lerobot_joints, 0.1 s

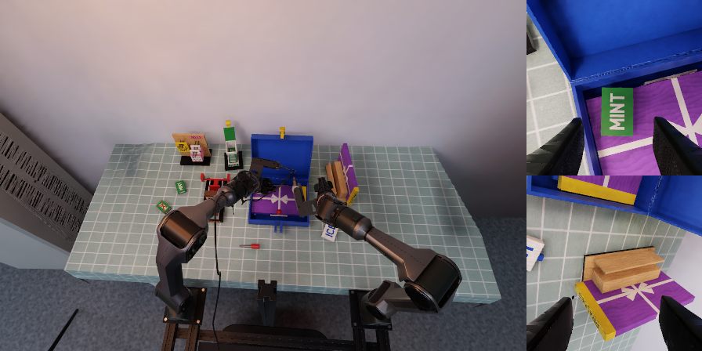R joints 43 81 -57 -36 54 -40, 295 -152 191, 55 -14 -82, 82 25 51, 57. L joints -33 108 -71 13 28 -29, 395 67 102, 48 -14 -87, -27 -96 1, 45. Camera -126 20 1053, 50 3 -86, 2 -100 -2
{"right_j1.pos": 43.3, "right_j2.pos": 81.3, "right_j3.pos": -56.5, "right_j4.pos": -36.4, "right_j5.pos": 54.1, "right_j6.pos": -40.4, "right_grip.pos": 58, "left_j1.pos": -33.1, "left_j2.pos": 108.1, "left_j3.pos": -71.0, "left_j4.pos": 13.5, "left_j5.pos": 27.8, "left_j6.pos": -29.4, "left_grip.pos": 46}

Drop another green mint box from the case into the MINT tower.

{"right_j1.pos": 43.3, "right_j2.pos": 81.3, "right_j3.pos": -56.5, "right_j4.pos": -36.4, "right_j5.pos": 54.1, "right_j6.pos": -40.4, "right_grip.pos": 59, "left_j1.pos": -32.7, "left_j2.pos": 111.0, "left_j3.pos": -71.6, "left_j4.pos": 14.0, "left_j5.pos": 25.5, "left_j6.pos": -29.8, "left_grip.pos": 45}
